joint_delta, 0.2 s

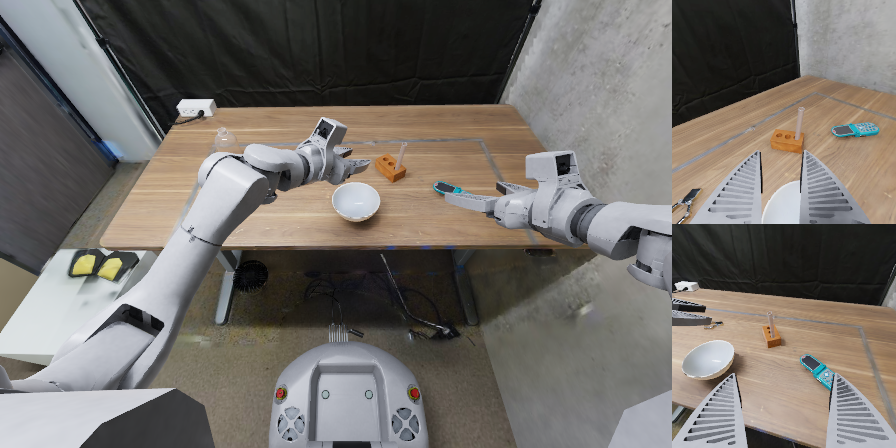R joints -75 -18 27 -155 18 -77 23, 477 -281 207, 79 20 -58, 25 -97 0, 118. L joints 39 23 24 -121 -17 57 -11, 624 -25 185, 69 -53 -49, -64 -76 -9, 53. Base. Head 0 53. Camera 53 25 658, 60 1 -80, 0 -100 -1

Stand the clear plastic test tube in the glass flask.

L432457565602522453501497 B500500500
